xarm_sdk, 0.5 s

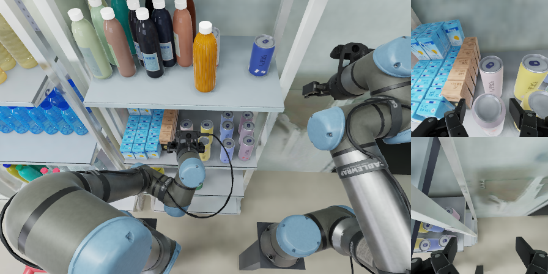R 373 -341 426, 49 1 -87, -2 -100 -2, 88. L 357 102 151, 75 17 -64, 11 -98 -14, 69. Camera -139 4 983, 53 1 -85, 3 -100 1
right.set_servo_cartesian([372.7, -341.4, 425.6, -178.5, -29.3, -2.0])
right.set_gripper_position(850)
left.set_servo_cartesian([357.1, 101.8, 150.6, -167.8, -49.4, -2.9])
left.set_gripper_position(672)

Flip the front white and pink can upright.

left.set_servo_cartesian([304.4, 56.5, 151.5, -114.5, -13.7, -52.1])
left.set_gripper_position(676)
